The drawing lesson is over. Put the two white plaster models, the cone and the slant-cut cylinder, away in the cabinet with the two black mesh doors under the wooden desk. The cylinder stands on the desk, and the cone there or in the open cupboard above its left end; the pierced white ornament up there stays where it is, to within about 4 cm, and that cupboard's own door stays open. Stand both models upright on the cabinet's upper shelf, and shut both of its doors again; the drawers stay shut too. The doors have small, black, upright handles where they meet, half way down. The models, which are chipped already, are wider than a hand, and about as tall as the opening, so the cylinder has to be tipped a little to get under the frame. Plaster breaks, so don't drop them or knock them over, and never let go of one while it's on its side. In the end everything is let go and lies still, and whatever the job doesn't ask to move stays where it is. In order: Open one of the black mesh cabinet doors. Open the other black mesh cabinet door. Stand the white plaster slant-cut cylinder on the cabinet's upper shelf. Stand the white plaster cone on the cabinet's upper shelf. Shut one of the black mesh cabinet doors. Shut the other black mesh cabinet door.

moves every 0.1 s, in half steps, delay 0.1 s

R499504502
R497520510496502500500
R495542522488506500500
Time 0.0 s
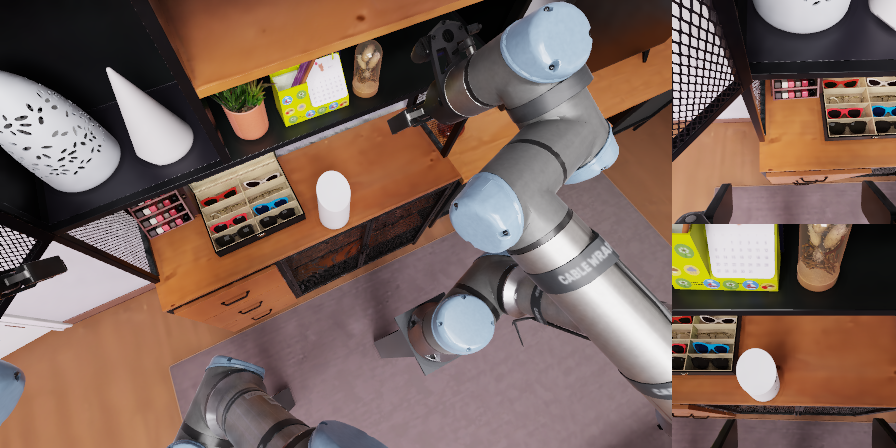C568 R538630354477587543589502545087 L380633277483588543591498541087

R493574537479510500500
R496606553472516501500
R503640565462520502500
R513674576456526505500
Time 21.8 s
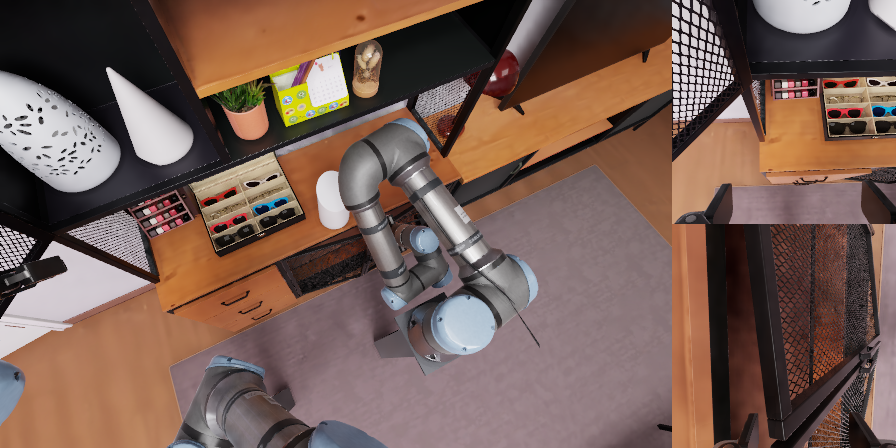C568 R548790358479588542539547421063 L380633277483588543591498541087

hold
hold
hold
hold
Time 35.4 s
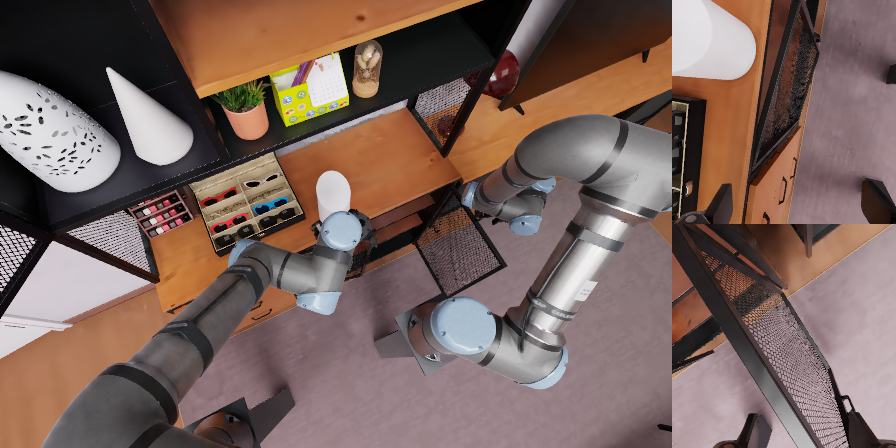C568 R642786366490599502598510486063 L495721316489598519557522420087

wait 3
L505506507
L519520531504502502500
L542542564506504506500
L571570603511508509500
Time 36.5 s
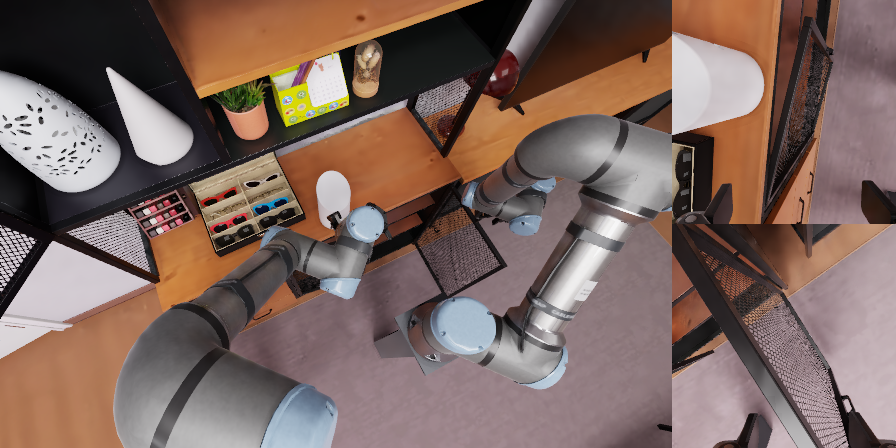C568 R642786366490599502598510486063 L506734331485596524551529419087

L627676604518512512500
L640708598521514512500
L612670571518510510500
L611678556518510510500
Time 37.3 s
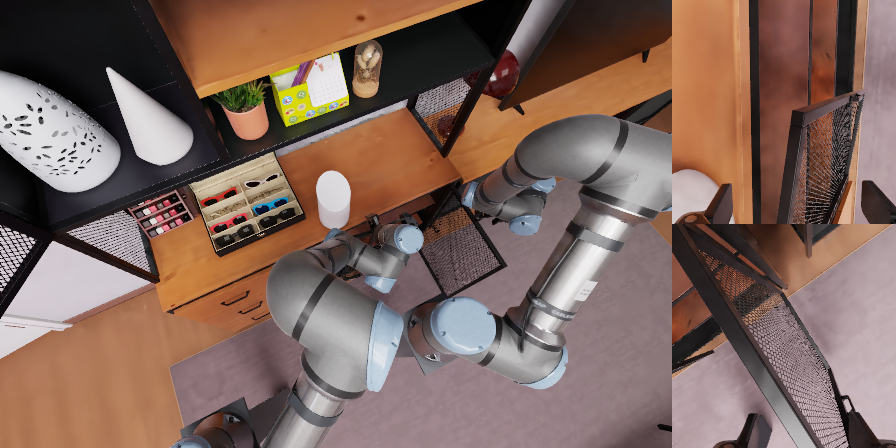C568 R642786366490599502598510486063 L533775349480590539540544420087

L528554506505502503500
L516528504
L507512504
L505504503
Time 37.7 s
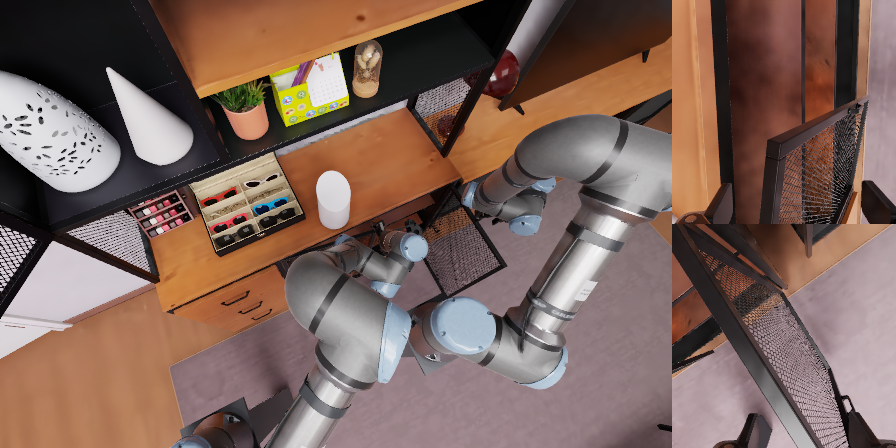C568 R642786366490599502598510486063 L538784350479588542539547420087

L503502504
hold
hold
hold
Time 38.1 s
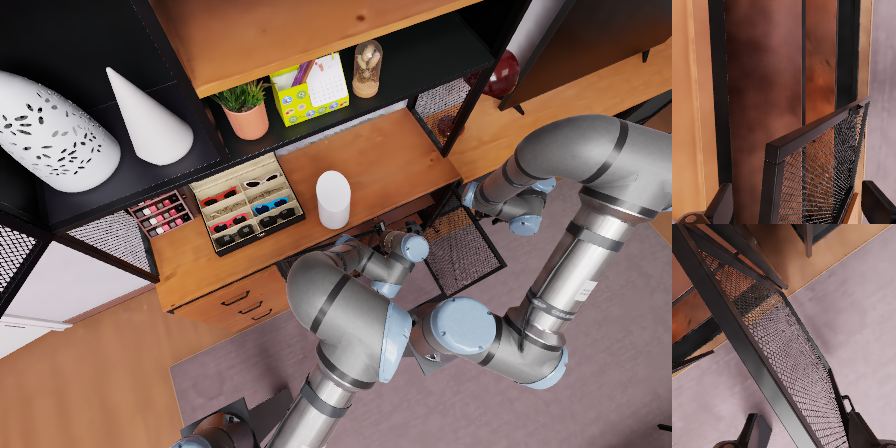C568 R642786366490599502598510486063 L538784350479588542539547421087

hold
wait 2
R493494501501500503500 L495510504500500500479
R486488501502502505500 L493520508500500500479
R478482502502502508500 L492530514500500500479
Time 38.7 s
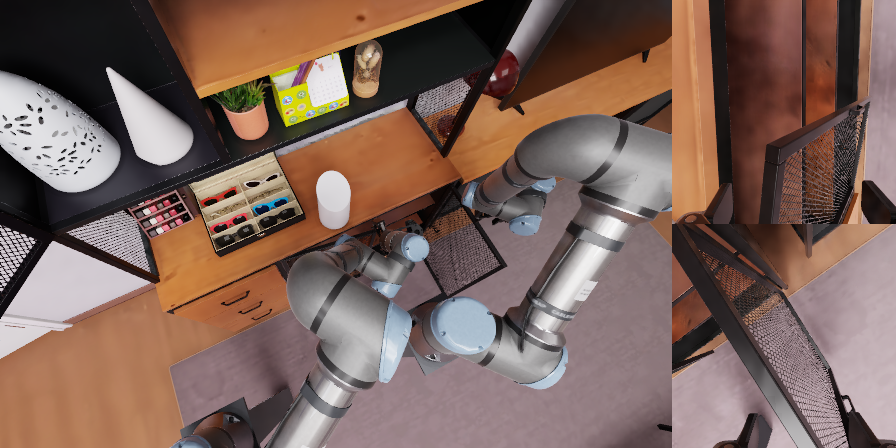C568 R642786366489599502598511486063 L538785350479588542539547421087

R473478503503502511500 L490536518
R470474504503504511500 L491540520501502498488
R470474504502504513500 L490542522
R475478504501504510500 L492536518
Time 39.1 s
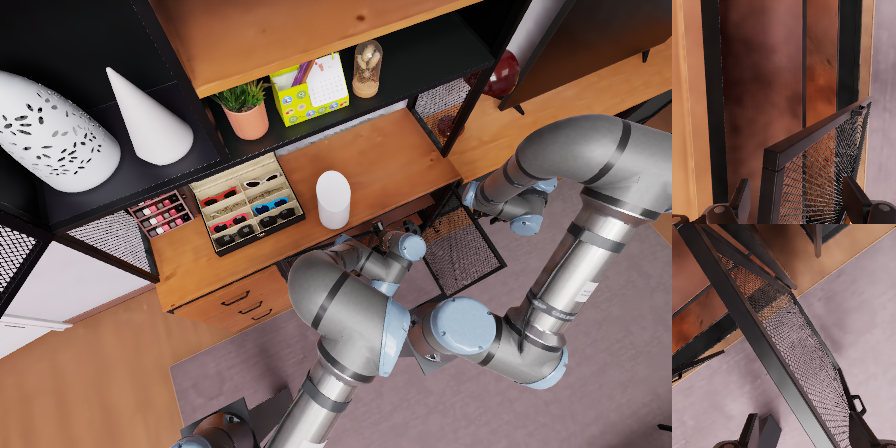C568 R639784366486599503598515485063 L537789352479588542539547421066

R473476503501504510500 L492534518500500500495
R469474503503504511500 L493532517500500500495
R464472503502504513500 L493530517500500500495
R460470506504504514500 L491530516
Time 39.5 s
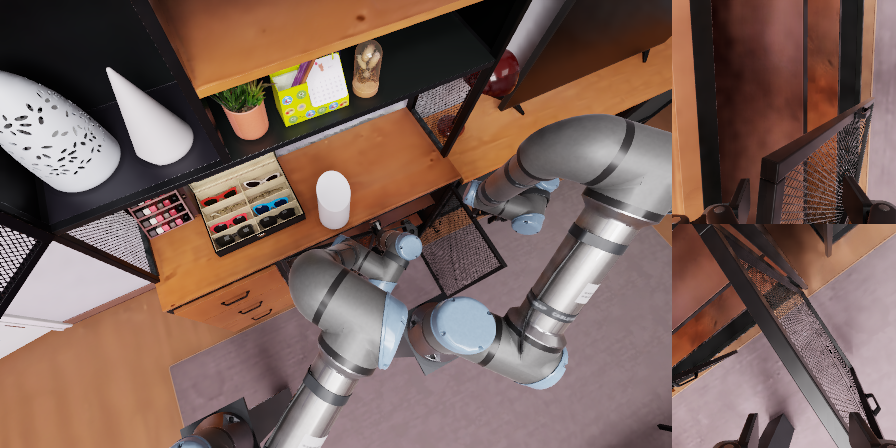C568 R635781367481598503597519483063 L536793354479588542538547421065

R461470504504504514500 L492528514
R461472504504504514500 L493526512
R459472505504504514500 L495524509
R457472504503504515500 L496522507
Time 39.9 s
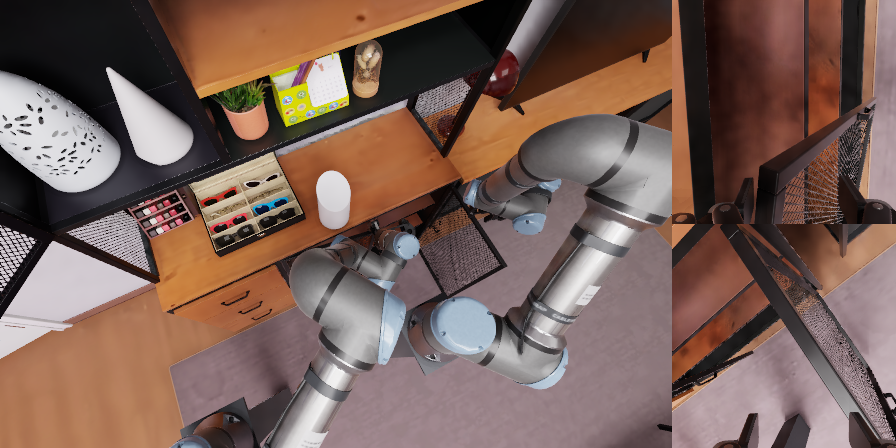C568 R631778367476597505595525482063 L535796356479588542538547421061

R457470504503504515500 L494522506
R461474504502504513500 L495518504
R464476503503504511493 L496514491498504499500
R467480502501504510493 L498508478496506498500
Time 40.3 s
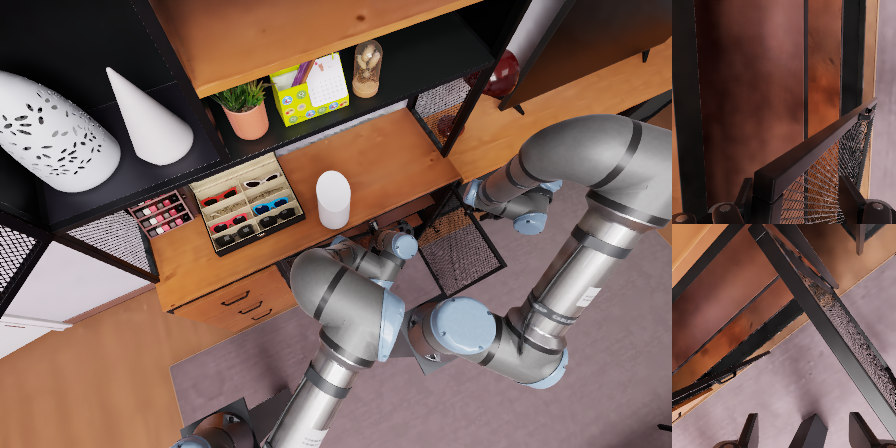C568 R626775367470595507593531480063 L535799356479588542538547421061

R467482502501504510493 L498504467495508497500
R467484502502504508490 L496504457495510497500
R467484502502504508500 L497496455495510497500
R467484502502504508500 L498496453495510497500
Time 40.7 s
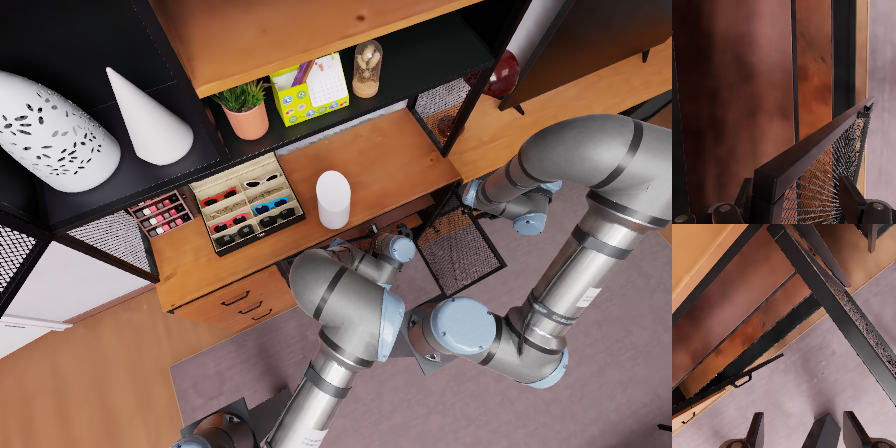C568 R622773367467594508592534479056 L534800353481589541537545419062

R469484503504504509500 L499496452495510497500
R474486502502502508500 L500496459496508498500
R474488502502502508500 L497496460496510498500
R471488502503502506500 L493496459496510498500
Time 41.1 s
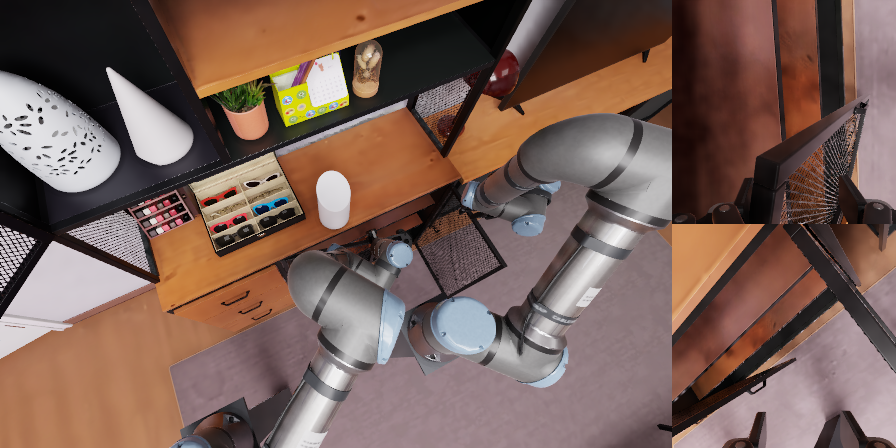C568 R618772367463593509590538478052 L534800347484590540534543416062

R470488501503504506500 L488496459496510498500
R469488503503504506500 L485494457495510497500
R467486502502504508500 L483494456494510499500
R467486502502504508500 L480494457494512499500
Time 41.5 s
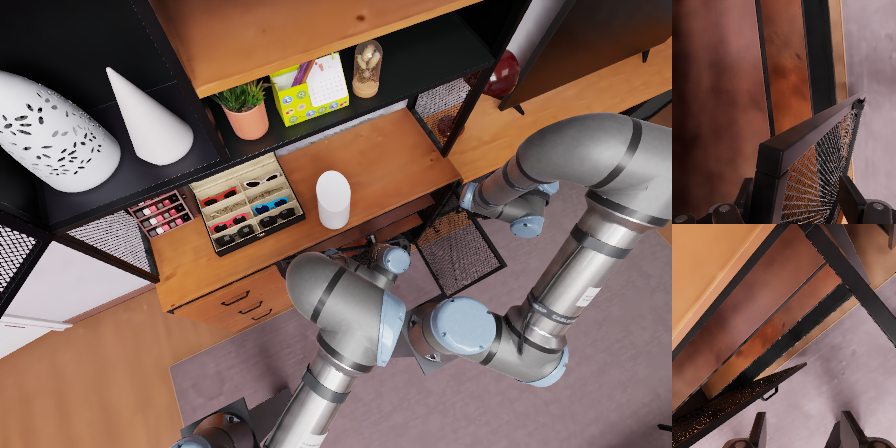C568 R615771367461591510588540477052 L533800342486591538531541414062

R467486502502504508500 L481496455494512499500
R474488502503504506500 L484496464496510498500
R474490502503504506495 L483496465496510498500
R474490502503504506495 L479496468496510498500
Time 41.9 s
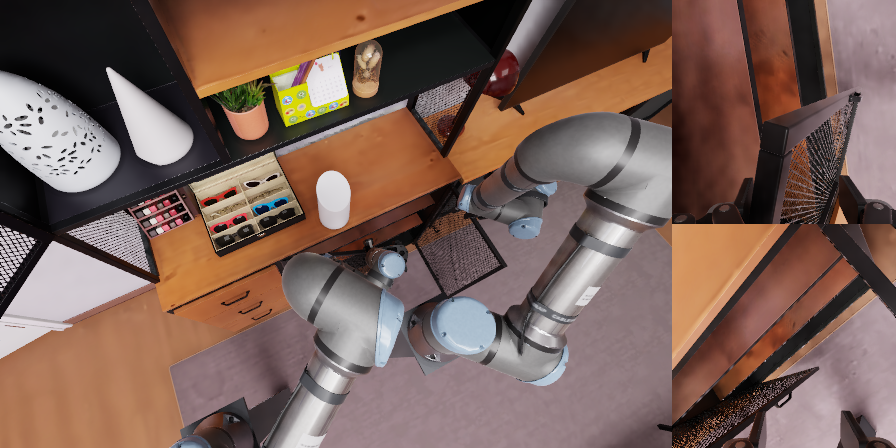C568 R611770367458590512587544476052 L531800337488592537527539412062

R471490502503504506495 L475496466495510497500
R470490501502504508490 L472496464495510497500
R468490501502504508500 L471496461494510499500
R468490501502504508500 L471494461494510499500
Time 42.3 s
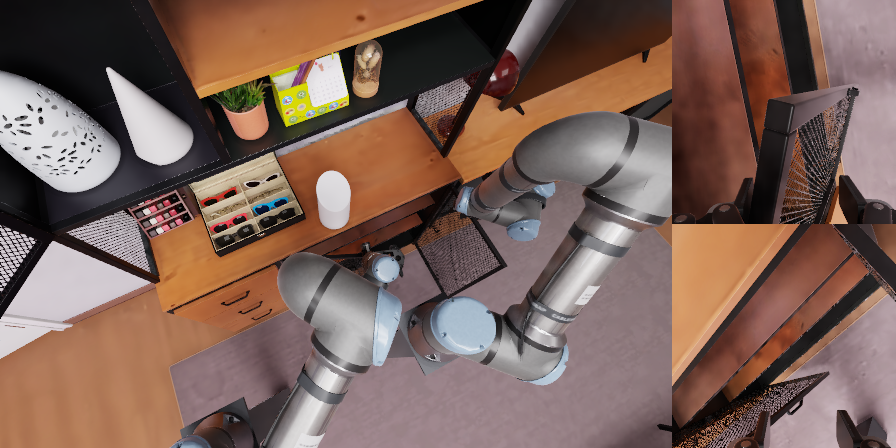C568 R608769367456589513585546475047 L528800333490593535524536410062

R468490501502504508500 L471494461494510499500
R472490501502502505504 L474494465496510498500
R470490500502502505500 L473496467496510498500
R470490501502504505500 L473496467496510498500
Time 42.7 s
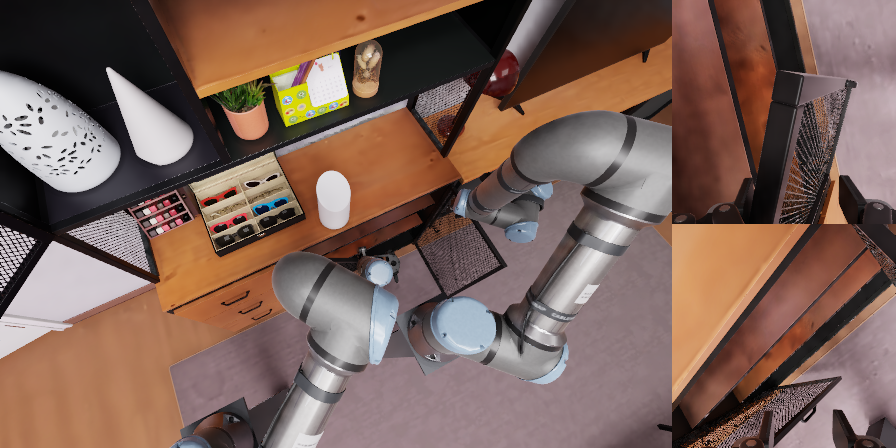C568 R604768367453587515583549474042 L524800328492594533520534408062

R470490501503504506500 L471496466494512499500
R467490502503504506496 L469496465494512499500
R467490502502504508495 L470496463494512499500
R466490500502504508495 L470496463494512499500
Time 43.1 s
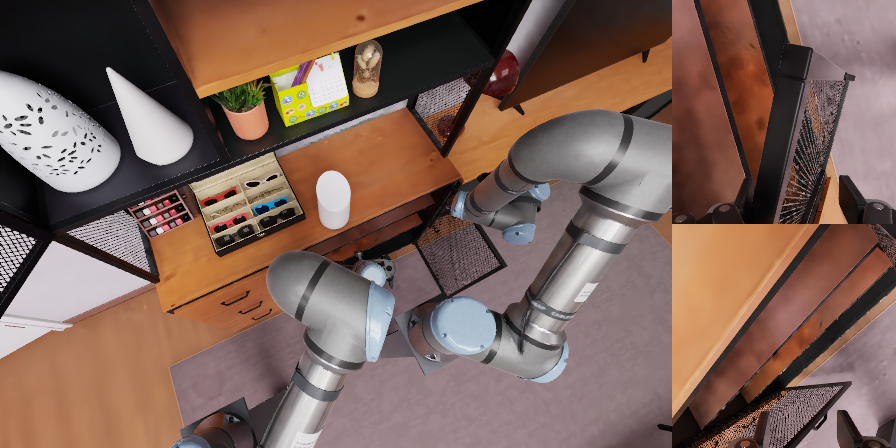C568 R601767367451586516581551473048 L521800324494595531516532407062

R466492500502504508495 L468496462494512499500
R471492498502504505500 L473496469494510499500
R473494499502504505495 L472496471494510499500
R470492500502504505495 L472496473494512499500
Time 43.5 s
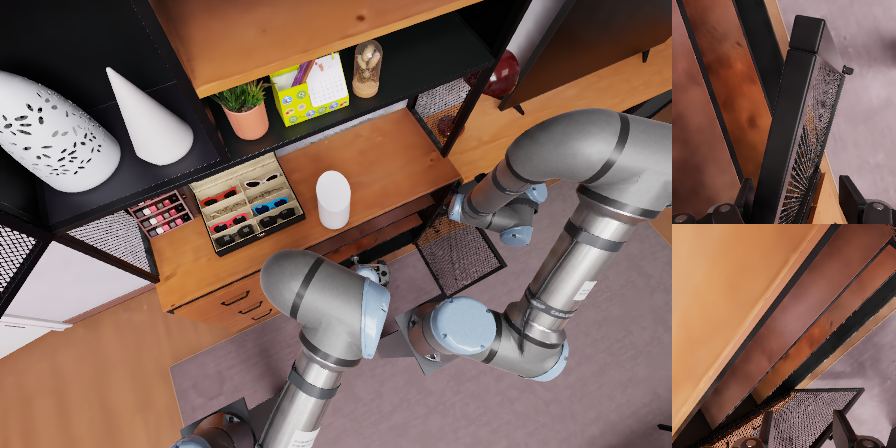C568 R597766367449584518579554472043 L517800319496596529512529405062

R469492499502504508495 L468496471494514499500
R468492501502504508490 L466496470494514499500
R466492500502504508500 L465496469493514501500
R466492500502504508500 L463496468493514501500
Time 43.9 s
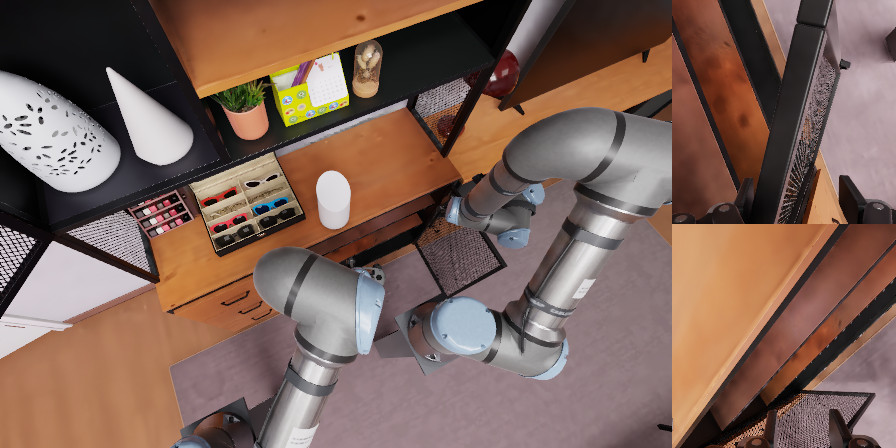C568 R594765367447583519577556471038 L514800316497597526507526404062

R466492500502504508500 L463494468491516500500
R473494499502502505504 L471496475494512499500
R473494499502502505500 L471496475494512499500
R470494500501502507500 L471496475494512499500
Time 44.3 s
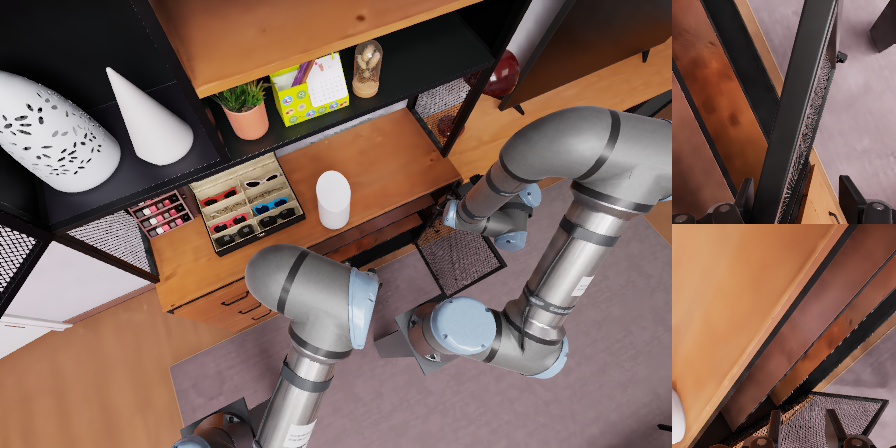C568 R590764367445581521575559470033 L509800312499597523501523403062

R469492499502504508500 L467496473493514501500
R466492500502504508496 L465496472493514501500
R466492500502504508495 L464496471493516501500
R464492499502504508495 L462496470491516500500
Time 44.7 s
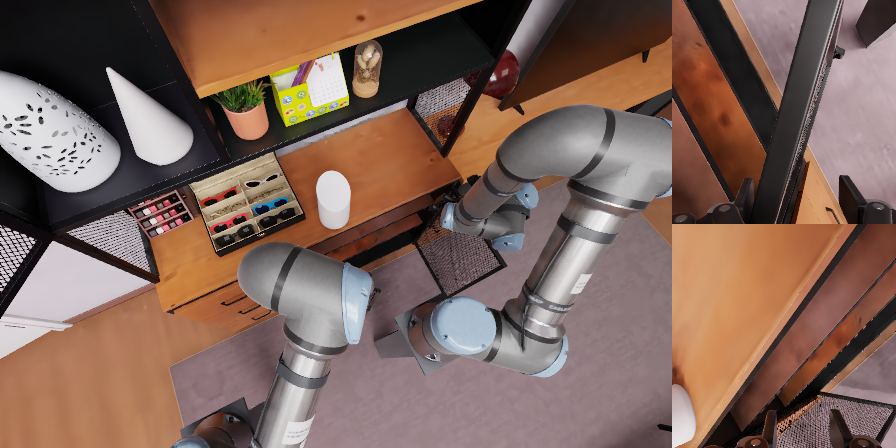C568 R587764367443579522573561470038 L505799309500598520496520402062

R464492499502504508495 L462496470491516500500
R464490499502504508494 L462496470491516500500
R464490499502504508495 L462496470493516501500
R464490499502506508495 L462496470493516501500
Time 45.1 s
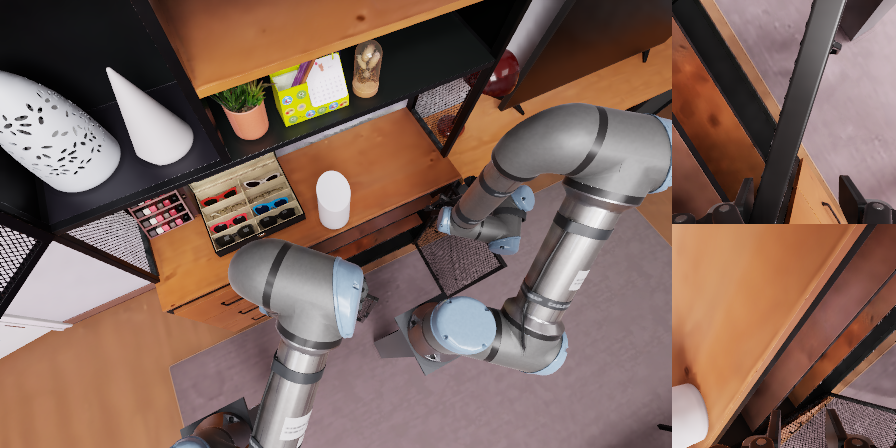C568 R583763367441577524570564469033 L501799305501599516489516402062

R462490499502506508495 L462496470493518501500
R462490499502506508500 L462496470494518499500
R462490499502504508500 L459496471494518499500
R467492498502504508500 L466496474496514500500
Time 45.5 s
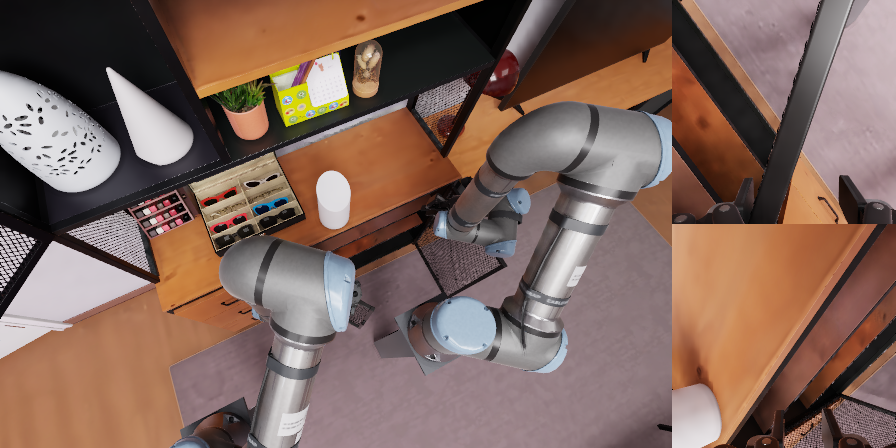C568 R578762367439575526568566468028 L496799301502599513482513402062

R467492498502504508495 L465496476497516501500
R466492500502504508495 L465496476497516501500
R464492499502504508495 L463496475499518502500
R462490499502504508490 L462496474500520500500
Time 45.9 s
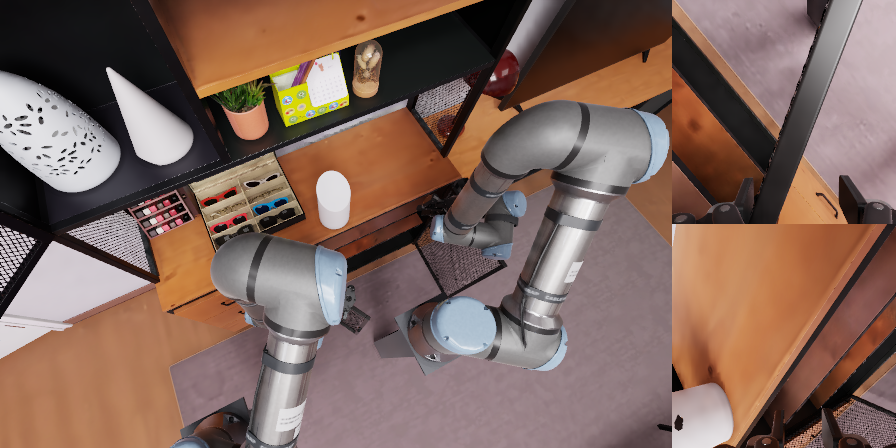C568 R574761367437572528565569467027 L492799298502599511476511404062

R462490499501504510500 L460496473500520500500
R460490498501504510500 L460498473498520499500
R469492499501504507500 L467500477498516499500
R467492498501504507500 L467500477498516499500
